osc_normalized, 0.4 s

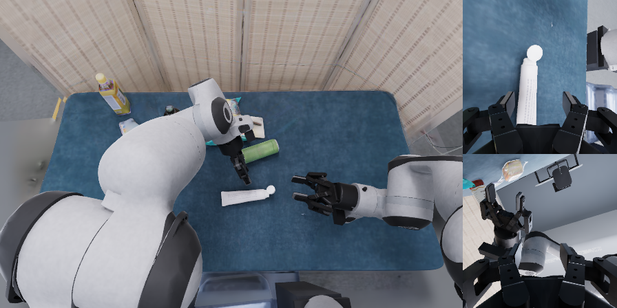R 368 -177 204, 22 97 7, -91 18 38, 50. L 442 -39 116, -55 -37 -75, -79 -5 60, 60. Camera 195 17 894, 38 -1 -92, -5 -100 0

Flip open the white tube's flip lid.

[0.000, 0.000, 0.000, 0.000, 0.000, 0.000, -0.17, -0.005, -0.001, -0.003, 0.000, 0.000, 0.000, -0.42]
